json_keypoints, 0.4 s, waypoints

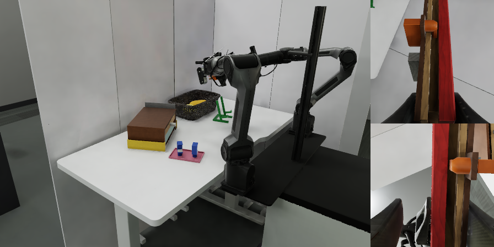R 251 -125 344, 68 70 -19, -39 13 -91, 50. L 278 -29 331, 32 -91 -26, 40 -12 91, 26. Camera -441 1112 636, 59 -71 -38, -77 -64 1
{"right": {"points": [169.4, -209.8, 366.7, 265.0, -129.7, 375.5, 237.8, -120.8, 311.6]}, "left": {"points": [239.3, 80.1, 363.1, 287.0, -31.8, 352.2, 268.7, -26.3, 310.7]}}

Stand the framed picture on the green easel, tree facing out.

{"right": {"points": [128.1, -249.3, 385.2, 219.2, -163.7, 386.8, 191.4, -161.5, 322.7]}, "left": {"points": [240.0, 80.3, 365.3, 283.8, -29.8, 343.6, 276.0, -27.5, 325.3]}}
